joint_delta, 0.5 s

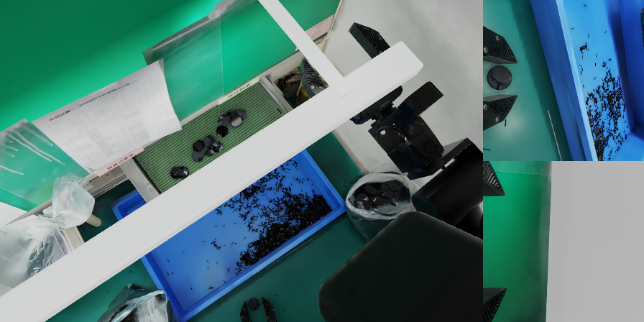R joints 24 -6 -3 -161 -5 32 0, 438 -223 609, 99 6 14, 5 -100 5, 103. L joints 37 18 -29 -75 2 -25 14, 124 108 20, 73 -28 -62, -36 -93 0, 40. Camera 172 120 1214, 25 -17 -95, -56 -83 0

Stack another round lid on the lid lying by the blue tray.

L549533507385503561514501
